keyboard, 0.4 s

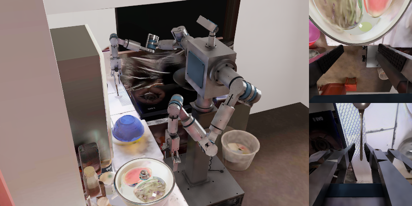R -307 1217 2085, 0 100 -1, -98 0 -20, 27. L 86 1141 1092, -1 100 0, -37 0 93, 93. Camera 1291, 0 56 83, 100 0 0

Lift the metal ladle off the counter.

R> a9 f40 w17 x1
